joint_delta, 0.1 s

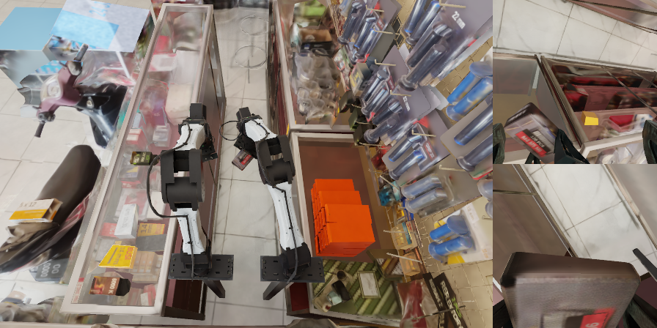R joints 18 145 114 -50 3 49, 493 -1 124, 16 0 -99, -52 -85 -8, 70. L joints 3 111 79 -37 4 -105, 441 166 237, 37 -4 -93, 89 31 34, 94. Camera -154 13 1119, 51 0 -86, 2 -100 2

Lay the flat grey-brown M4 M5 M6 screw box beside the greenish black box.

R524456499528453734476 L497499516501487486501
